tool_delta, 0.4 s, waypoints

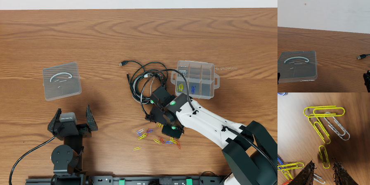R 100 874 169, 3 100 -4, 37 2 93, 17. L -238 731 200, -11 13 99, 99 -2 11, 86. Camera 897, -3 94 34, 100 3 0

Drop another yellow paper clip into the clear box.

R501502493498502497501 L500500500500500500500
